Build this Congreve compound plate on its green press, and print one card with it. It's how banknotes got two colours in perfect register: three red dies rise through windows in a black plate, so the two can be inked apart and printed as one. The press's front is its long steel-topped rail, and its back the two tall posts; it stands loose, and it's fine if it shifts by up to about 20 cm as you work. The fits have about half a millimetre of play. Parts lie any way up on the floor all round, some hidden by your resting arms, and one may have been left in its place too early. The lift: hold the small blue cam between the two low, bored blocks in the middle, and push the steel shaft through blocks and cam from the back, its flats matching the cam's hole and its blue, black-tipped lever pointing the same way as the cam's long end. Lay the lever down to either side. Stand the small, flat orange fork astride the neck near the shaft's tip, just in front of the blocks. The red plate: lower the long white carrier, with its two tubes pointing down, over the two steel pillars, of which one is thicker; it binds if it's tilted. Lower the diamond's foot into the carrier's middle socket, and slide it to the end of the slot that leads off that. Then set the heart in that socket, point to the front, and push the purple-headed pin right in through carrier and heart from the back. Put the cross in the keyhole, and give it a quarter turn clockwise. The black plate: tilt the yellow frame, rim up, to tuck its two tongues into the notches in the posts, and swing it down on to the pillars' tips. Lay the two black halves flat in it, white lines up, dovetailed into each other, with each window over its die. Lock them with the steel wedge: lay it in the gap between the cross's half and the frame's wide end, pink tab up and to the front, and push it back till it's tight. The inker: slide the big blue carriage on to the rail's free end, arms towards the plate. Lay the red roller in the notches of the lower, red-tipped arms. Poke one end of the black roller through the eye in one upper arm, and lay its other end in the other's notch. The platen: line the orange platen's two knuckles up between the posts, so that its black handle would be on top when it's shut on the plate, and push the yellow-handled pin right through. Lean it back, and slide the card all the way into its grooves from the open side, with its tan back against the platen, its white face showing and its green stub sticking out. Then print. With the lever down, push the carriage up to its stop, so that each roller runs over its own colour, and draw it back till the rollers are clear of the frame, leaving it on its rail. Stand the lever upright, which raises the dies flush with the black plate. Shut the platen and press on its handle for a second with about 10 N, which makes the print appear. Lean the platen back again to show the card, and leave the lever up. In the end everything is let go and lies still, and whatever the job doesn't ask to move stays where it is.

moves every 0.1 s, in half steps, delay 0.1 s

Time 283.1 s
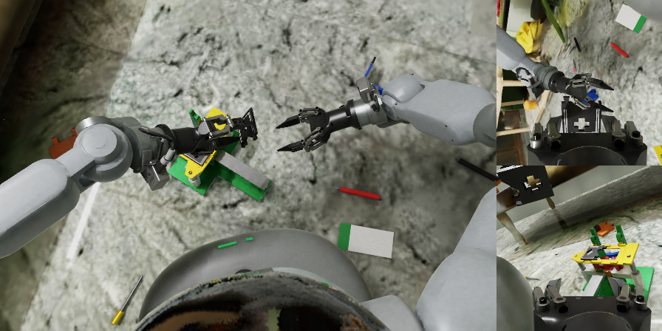C576 R516764333410539481500544590072e608661300 L499725325577555532451584474060e376663242

R476554510479504492500 L481540517510508520490
R475552514481504492500 L479540516510508520490
R474560518477508492500 L476548518514512525490
R475556512479506492500 L479544516508508520490
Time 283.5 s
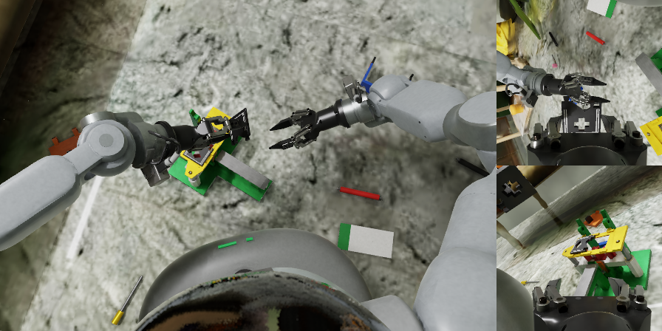C576 R512775336411540478507558581072e598669303 L495734329570563532437577486060e377663245

R486526508491502496500 L478546518508510520490
R497506507 L470558521513514527490
L479542516508510520490e512514512
L481542515507510520490e514514515
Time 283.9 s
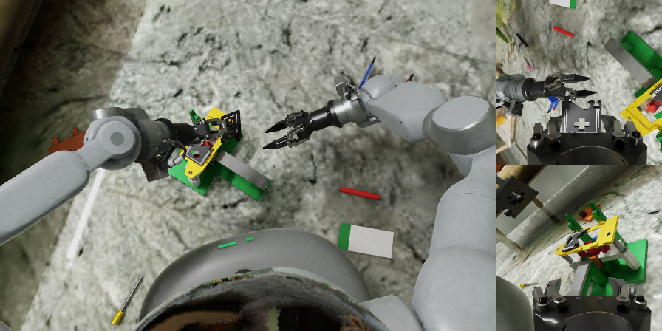C576 R509780337412541477510563577072e592675303 L490744332562571532425566497060e379664249

L476554522511514527490
L481542513507510520490
L481540513507510520490
L474552520509516526490
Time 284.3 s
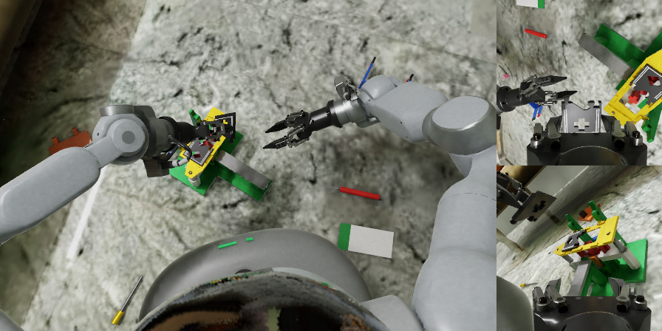C576 R509780337412541477510563577072e592675303 L486752335554578532417555507060e382666252

L472564519509520530490
L470562521508520532490
L474558520508520532490
L478556518508520532490
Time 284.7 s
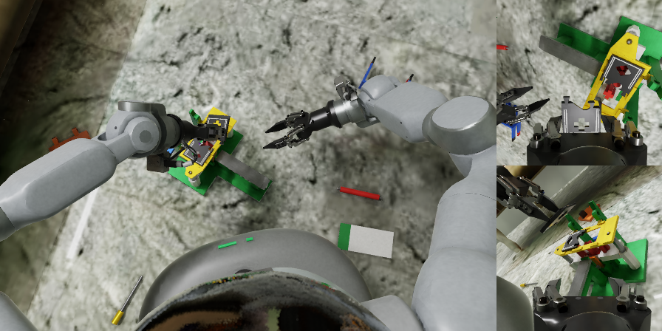C576 R509780337412541477510563577072e592675303 L480764338541586531409535523060e386666259

L479552514506522532490
L482546511503520527490e533478553
L488528512503512519490e524472545
L488522510503512517490
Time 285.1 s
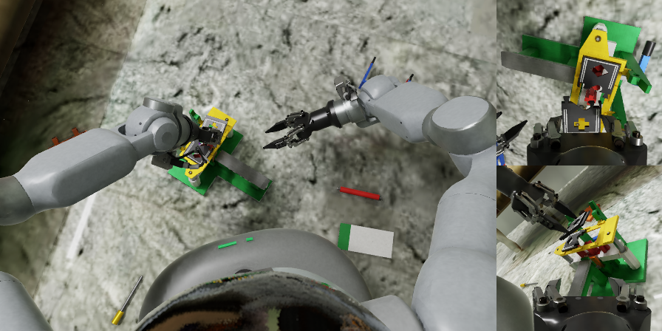C576 R509780337412541477510563577072e592675303 L477774340528592529408516537060e393665267

L491524506501514518490
L493524505501512518490
L494516509502508513490e526474535
L493514505500510512490e526466537
